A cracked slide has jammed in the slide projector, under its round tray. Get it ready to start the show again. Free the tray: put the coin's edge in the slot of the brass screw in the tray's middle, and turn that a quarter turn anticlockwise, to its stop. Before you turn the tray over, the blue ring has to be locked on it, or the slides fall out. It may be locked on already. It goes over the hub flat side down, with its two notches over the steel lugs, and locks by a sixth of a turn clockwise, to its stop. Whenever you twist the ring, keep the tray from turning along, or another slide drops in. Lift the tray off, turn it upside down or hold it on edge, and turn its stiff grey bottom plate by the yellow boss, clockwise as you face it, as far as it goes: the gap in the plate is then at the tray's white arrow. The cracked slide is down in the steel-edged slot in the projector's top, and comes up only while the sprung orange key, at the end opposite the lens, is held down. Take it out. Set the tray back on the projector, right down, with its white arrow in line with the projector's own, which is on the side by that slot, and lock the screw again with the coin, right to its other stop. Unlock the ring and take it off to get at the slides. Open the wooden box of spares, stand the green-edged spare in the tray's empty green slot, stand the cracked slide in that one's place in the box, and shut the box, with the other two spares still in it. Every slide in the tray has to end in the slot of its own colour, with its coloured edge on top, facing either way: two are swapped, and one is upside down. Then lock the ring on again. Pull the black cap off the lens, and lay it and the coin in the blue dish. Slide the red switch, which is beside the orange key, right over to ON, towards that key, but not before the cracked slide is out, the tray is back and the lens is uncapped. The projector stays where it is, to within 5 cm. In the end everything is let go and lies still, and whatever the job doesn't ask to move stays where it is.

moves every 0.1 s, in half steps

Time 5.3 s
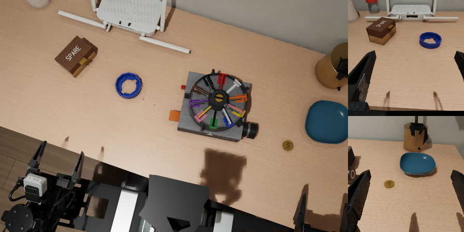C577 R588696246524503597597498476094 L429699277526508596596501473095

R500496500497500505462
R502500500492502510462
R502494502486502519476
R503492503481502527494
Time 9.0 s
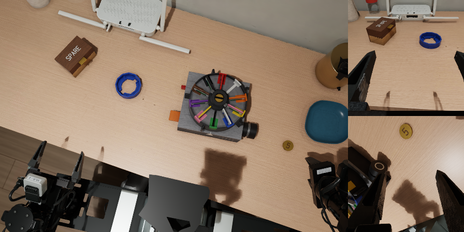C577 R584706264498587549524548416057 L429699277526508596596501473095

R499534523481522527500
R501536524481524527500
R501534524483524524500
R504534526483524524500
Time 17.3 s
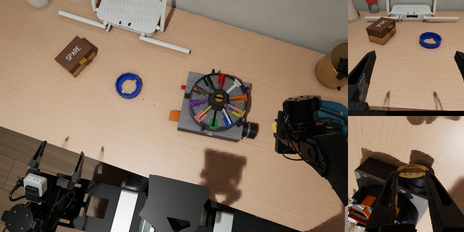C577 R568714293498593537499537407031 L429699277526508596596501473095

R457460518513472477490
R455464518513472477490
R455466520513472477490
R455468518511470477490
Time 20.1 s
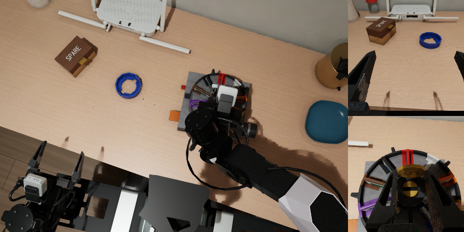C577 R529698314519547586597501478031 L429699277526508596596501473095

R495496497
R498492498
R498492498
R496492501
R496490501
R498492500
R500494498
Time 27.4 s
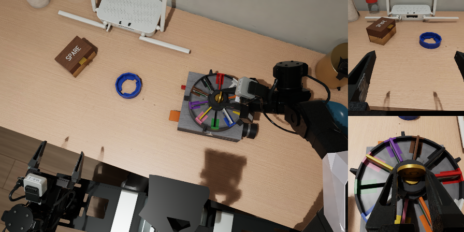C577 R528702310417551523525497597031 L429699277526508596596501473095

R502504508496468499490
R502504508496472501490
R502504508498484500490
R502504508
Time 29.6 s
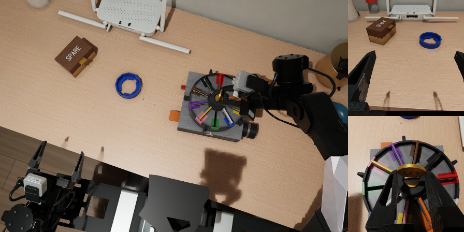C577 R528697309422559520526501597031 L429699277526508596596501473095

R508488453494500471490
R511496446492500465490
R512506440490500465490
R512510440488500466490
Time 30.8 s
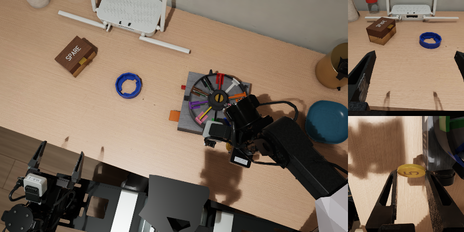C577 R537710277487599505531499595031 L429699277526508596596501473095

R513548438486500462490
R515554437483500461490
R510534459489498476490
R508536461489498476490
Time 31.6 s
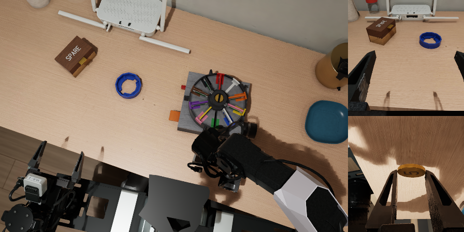C577 R541725261524597492533500595031 L429699277526508596596501473095

R509540474494500481490
R504538481493498487490
R504530491497500495490
R503526495
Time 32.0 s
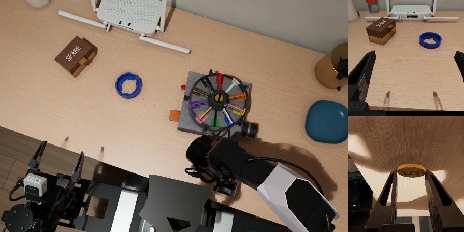C577 R541732258530595490533500595031 L429699277526508596596501473095

R503520495499500496490
R503518497
R502516498
R502516498
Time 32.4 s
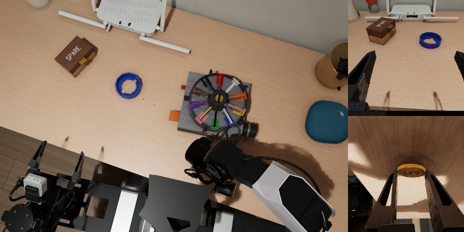C577 R541735258531594490533500595031 L429699277526508596596501473095

R504516499
R504514499
R504508499
R502506498
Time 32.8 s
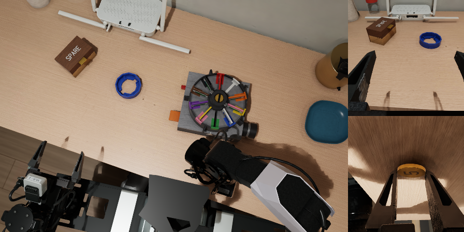C577 R541736258531594490532499595031 L429699277526508596596501473095

R502506498
R502506498
R502506500
R502506500
R502506498
R502506498
R502506498
R502506500
R502506500
R502506500
R502506500
R502506500498500498515 L502496508494500501500
R502506498498500498515 L503492516490500500500
R502500500498502498510 L508488539478498501500
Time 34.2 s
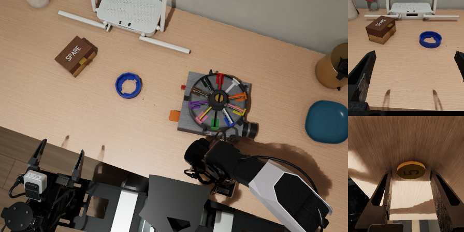C577 R541737258532594490532499595044 L430698279527512596596501473095

R502496500 L510488557468498503500
R500486500 L512498573460496505500
R500476500 L517510578460500503500
R498474500 L513516569466498503500
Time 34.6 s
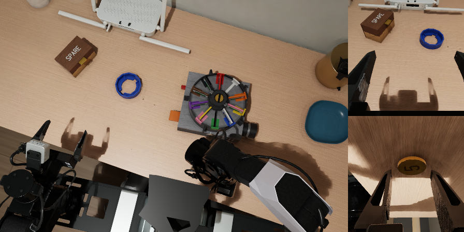C577 R542736258533594488532500595044 L432695291525530592597497475095

R498468500 L517524568468498503500
R498462500 L525528568470502502500
R497458503 L526532572470502504500
R497470503 L525542570471500506500
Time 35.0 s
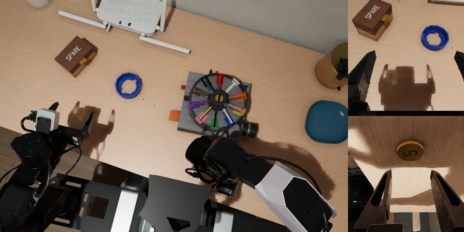C577 R542731258533594488533500594044 L436698304524545586597495476095

R496484501 L529546567475502505500
R498492498 L532550565475504505500
R498492498 L521536540482502504500
R498492500 L525538538485500505500
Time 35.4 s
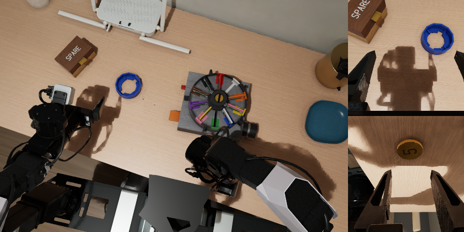C577 R542730258533594488533500594044 L440705314523556580597495476095

R498492500 L530542545487500505500
R500494500 L540552553483504506500
R500496500 L526544533487502505500
L529544529489502504500
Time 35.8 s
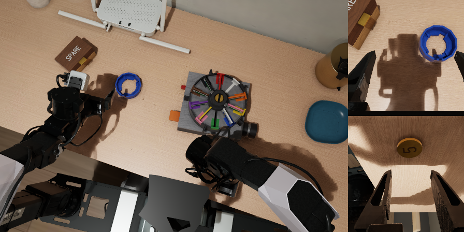C577 R542729258532594489533500594044 L445711321522562576597496475095

L538546533491502506500
L547554539489504506500
L534544523491504504500
L534538517495504503500
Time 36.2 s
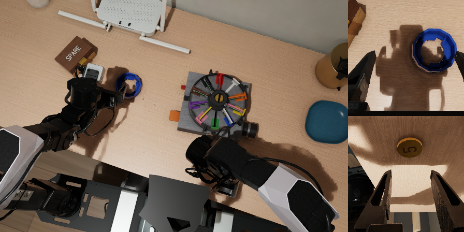C577 R542729258532594489533500594044 L452718327521565572596498474095

L537532519
L541532518498504502500
L534532513
L524524509
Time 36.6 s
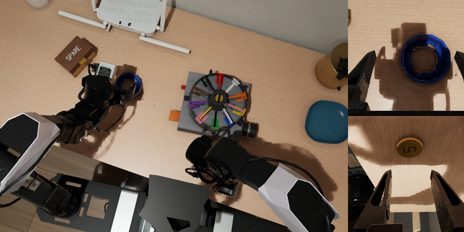C577 R542729258532594489533500594044 L458723330522566572596499472095

L520520506500502502500
L515518505
L513518501
L510518500
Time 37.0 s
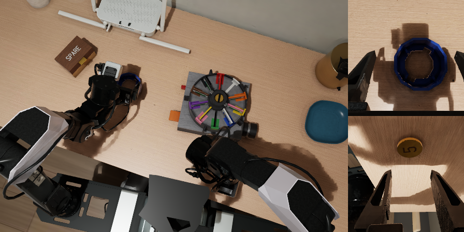C577 R542729258532594489533500594044 L461725331522565573596499471095

L510518500500502500500
L511516502
L510516500500500502500
L508512498
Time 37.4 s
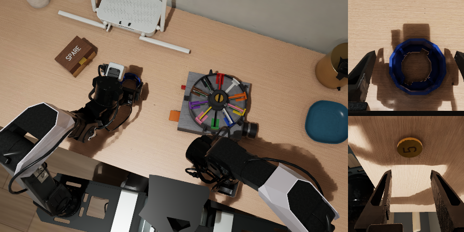C577 R542729258532594489533500594044 L463727332522564573596500471095

L503508497
L500504498
hold
hold
L502506500
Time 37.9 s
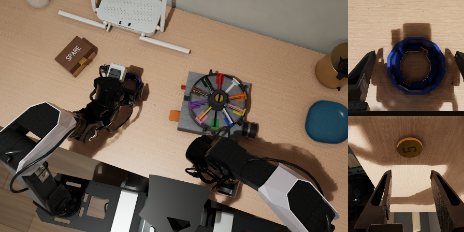C577 R542729258532594489533500594044 L463728332522564573596500471095

L502514498
L501524496
L501528494
L501528494
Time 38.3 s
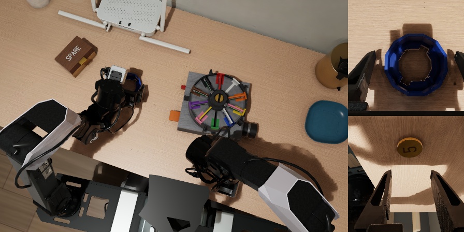C577 R542729258532594489533500594044 L463731331522564574596499471095

L501520496
L502518498
L502516498
L500520498
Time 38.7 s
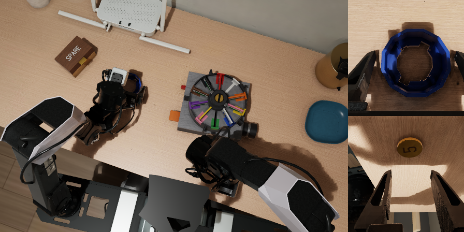C577 R542729258532594489533500594044 L464734331522564574596499471095

L500520498
L500516498
L500510498
L500504498
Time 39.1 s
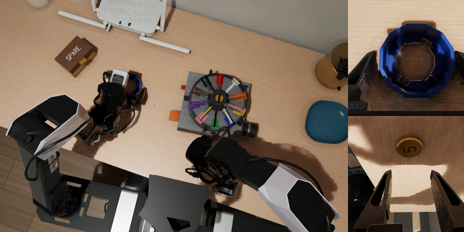C577 R542729258532594489533500594044 L464736331522564573596500471095

hold
hold
hold
L500500500500500500460
L500502500500500500460
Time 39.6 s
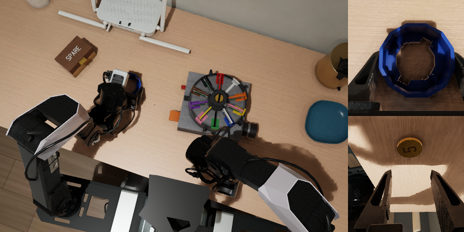C577 R542729258532594489533500594044 L464736331522564573596500471080

L500502500500500500460
L500500500500500500460
L500502500500500500460
L500500500500500500460
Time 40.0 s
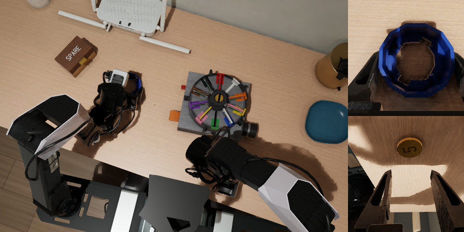C577 R542729258532594489533500594044 L464736331522564573596500472079

hold
hold
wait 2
R503496497503500505484 L500490500
R507494496506502509484 L500480500
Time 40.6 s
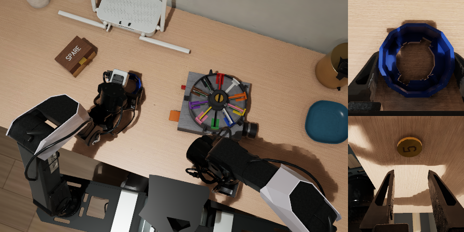C577 R542728258530595490533499594034 L463736330522565573596500471079

R515488495512506518491 L511456496
R520486496516508525500 L523432495503500497490
R522484497516508527500 L544418495511500494490
R520486500516508525500 L556420492513500493490
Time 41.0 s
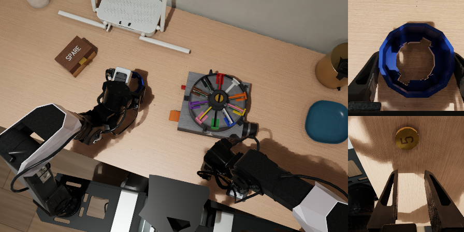C577 R545726257514599499537496593029 L467727329520565573596501473079

R518488500513508522500 L562430485509502494490
R517488502512508520500 L564436484509502494490
R515488505514508519500 L564438482509502496490
R514490507515508521500 L565442480507502496490
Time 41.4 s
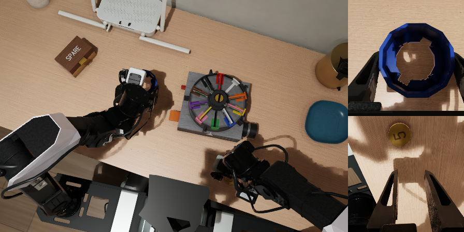C577 R547723258499600508543493590029 L478717326520561576596501473079

R509492504509506514500 L550458485505502495490
R510492506509506512500 L550460487505502495490
R508492510510506518500 L556460484505500497490
R511488512513506522500 L570452481507502496490
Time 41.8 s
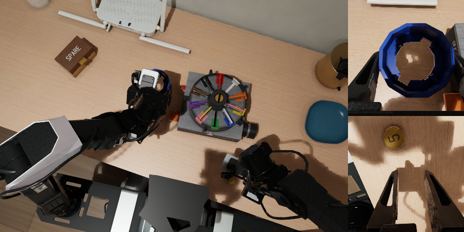C577 R549721260488598515546493588029 L488709323521558579597500474079

R510492510509506514500 L552468485505502497490
R508494510509506512500 L552474483505502497490
R507492515510506516500 L557470481
R508488517512508520500 L573464478505502497490
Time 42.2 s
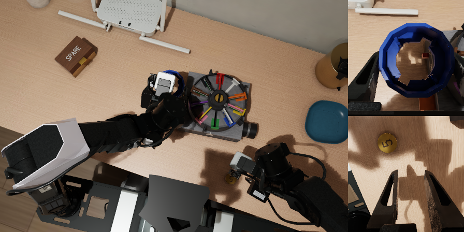C577 R550719262477595522550492586029 L498702320521555581597500474079

R507492513511506514500 L554476484505502497490
R507492515509506512500 L553482482506502499490
R506490519510506516500 L561480481506500499490
R507488525514508519500 L576474475505500497490
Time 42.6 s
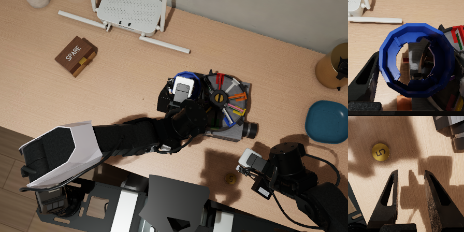C577 R550716266467590530554492584029 L508697317522551583597500475079

R505494515509506514500 L555484482
R506494517509506514500 L557492481504502499490
R504490526512508518500 L563490480506500499490
R505488532514510519500 L575490476507500496490
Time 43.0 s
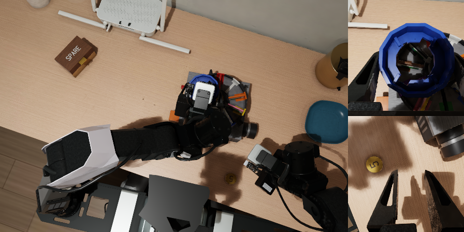C577 R551714270458582538559493581029 L519694314522548585597499475079

R502486538516510525500 L569506477506500499490
R502484549518510529500 L559522479
R502482557519512531500 L534520488
R500486555516512527500 L515512495
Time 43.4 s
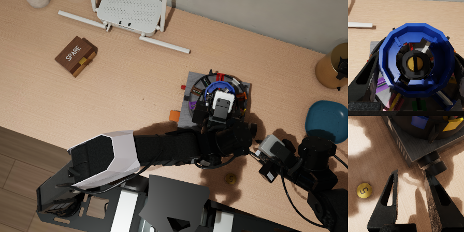C577 R550709280444565551564495576029 L528697310522547585597501475079

R502498536510508516500 L504504499
R498504529507504513500 L502494500
R496504529507504515500 L500494500
R496506529505506513500 L500494500
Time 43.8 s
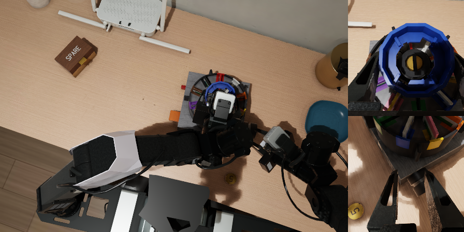C577 R549707287440555558567497574029 L528697310522547586597501475079

R497508523502504510500
R499506515
R500510510500502502500
R498512511501502504500
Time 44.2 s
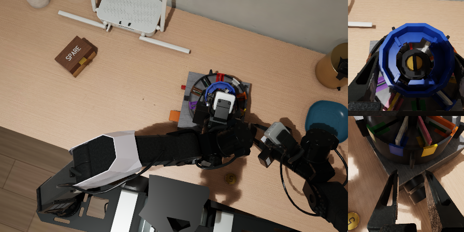C577 R548708290438551560568498573029 L528697310522547586597501475079

R496516509
R496520509498502502500
R494518510
R495514507500500502500
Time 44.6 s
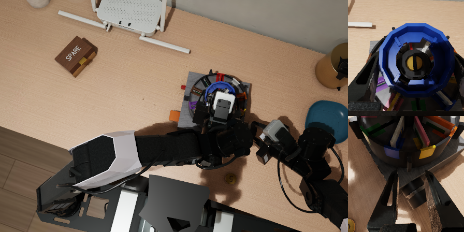C577 R548710292438550561569498572029 L528697310522547586597501475079

R497510503
R500508500
R500506498
R500506500
